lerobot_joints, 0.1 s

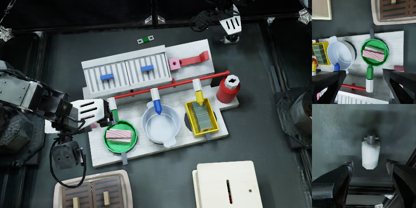R joints -54 21 11 -12 66 -52, 332 -274 46, 1 -25 -97, 100 10 -1, 48. L joints -16 -20 30 10 60 66, -51 154 202, 4 -36 -93, -4 93 -36, 62. Camera -283 18 805, 42 0 -91, -5 -100 -2
{"right_j1.pos": -53.6, "right_j2.pos": 20.9, "right_j3.pos": 11.2, "right_j4.pos": -11.7, "right_j5.pos": 66.1, "right_j6.pos": -52.2, "right_grip.pos": 76, "left_j1.pos": -16.4, "left_j2.pos": -19.6, "left_j3.pos": 30.0, "left_j4.pos": 9.9, "left_j5.pos": 59.7, "left_j6.pos": 66.2, "left_grip.pos": 98}

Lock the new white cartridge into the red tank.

{"right_j1.pos": -58.9, "right_j2.pos": 15.9, "right_j3.pos": 15.7, "right_j4.pos": -2.0, "right_j5.pos": 58.6, "right_j6.pos": -61.9, "right_grip.pos": 78, "left_j1.pos": -16.4, "left_j2.pos": -19.6, "left_j3.pos": 30.0, "left_j4.pos": 9.9, "left_j5.pos": 59.7, "left_j6.pos": 66.2, "left_grip.pos": 98}
